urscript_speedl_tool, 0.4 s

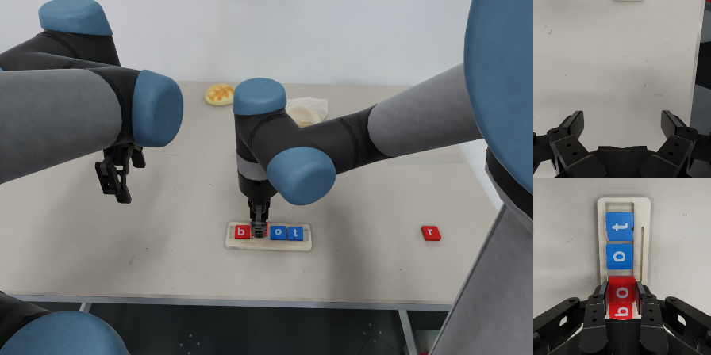R -7 551 438, 0 100 0, -3 0 -100, 29. L -238 451 454, 0 100 0, -2 0 -100, 85. Camera 593, 1 70 72, 100 -1 0

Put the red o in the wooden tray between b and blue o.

speedl(in_tool([0.003, 0.000, 0.017, 0.00, 0.00, 0.00]), a=5) # right
rq_move(255) # right
speedl(in_tool([0.000, 0.000, 0.000, 0.00, 0.00, 0.00]), a=5) # left
rq_move(0) # left
